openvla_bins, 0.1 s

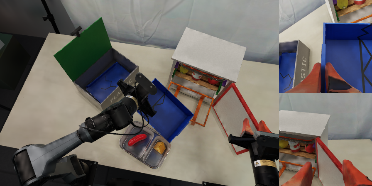R 362 98 633, 19 -72 67, 98 16 -10, 40. L 12 -6 733, 32 -29 90, 72 69 -3, 5. Camera 970, 0 -43 -90

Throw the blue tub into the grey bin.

128 128 128 128 128 128 104 122 124 135 124 124 115 0
